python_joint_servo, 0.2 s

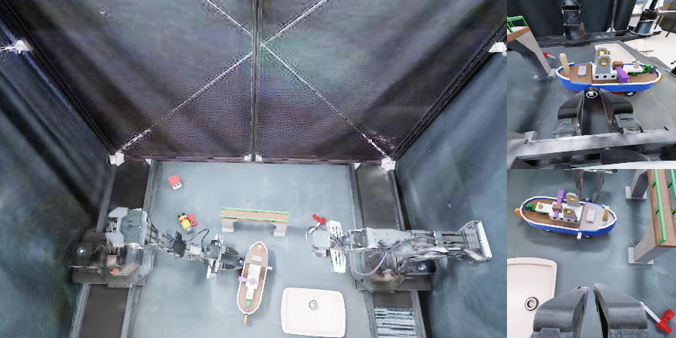R joints -2 -42 46 1 50 0, 1 -202 205, 0 57 -82, 100 -1 -1, 4. L joints 5 20 59 14 -64 -4, -9 42 51, -14 -95 -27, -99 14 1, 31. Camera -222 6 1251, 44 0 -90, 2 -100 1
right.servo_j([-0.032, -0.736, 0.806, 0.012, 0.872, 0.007])
right.gripper.move(0.004)
left.servo_j([0.084, 0.349, 1.026, 0.243, -1.109, -0.064])
left.gripper.move(0.031)

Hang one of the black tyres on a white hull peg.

right.gripper.move(0.019)
left.servo_j([0.082, 0.349, 1.025, 0.241, -1.108, -0.062])
left.gripper.move(0.044)
